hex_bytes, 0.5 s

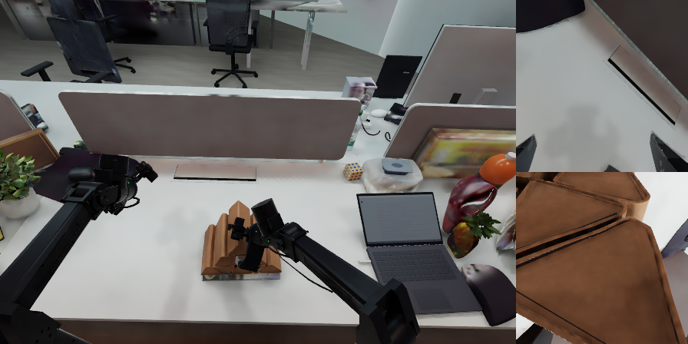R -24 713 423, -50 73 47, -84 -54 -5, 61. L -349 612 516, -10 69 71, 70 -46 55, 87. Camera 878, 2 72 69, 100 -3 0

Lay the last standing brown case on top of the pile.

8137EF8118097F2809289800800800800800800003
